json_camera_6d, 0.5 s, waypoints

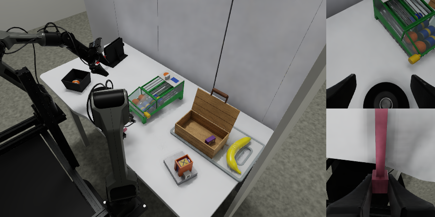R -219 137 971, -11 78 62, 80 44 -40, 20. L -271 -192 1069, 63 47 62, 14 72 -68, 80. Camera 836, 0 -69 -73
{"right": {"position": [-0.219, 0.137, 0.971], "rotation": [0.585, -0.450, 0.675, 0.803, 0.437, -0.404], "gripper": 0.020}, "left": {"position": [-0.271, -0.192, 1.069], "rotation": [0.762, -0.519, -0.387, 0.140, 0.716, -0.684], "gripper": 0.080}}

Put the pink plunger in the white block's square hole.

{"right": {"position": [-0.216, 0.112, 0.954], "rotation": [0.595, -0.456, 0.662, 0.797, 0.445, -0.409], "gripper": 0.013}, "left": {"position": [-0.272, -0.192, 1.069], "rotation": [0.763, -0.517, -0.388, 0.137, 0.717, -0.684], "gripper": 0.080}}
